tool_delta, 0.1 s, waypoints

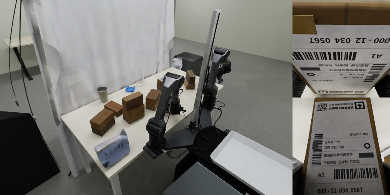R 543 679 1295, -47 72 51, -72 2 -69, 83. L 192 757 984, 3 53 85, 100 1 -4, 84. Camera 815, 0 56 83, 100 0 0

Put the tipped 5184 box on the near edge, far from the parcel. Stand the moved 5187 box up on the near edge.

R467464477520514469486 L534500479500501500486
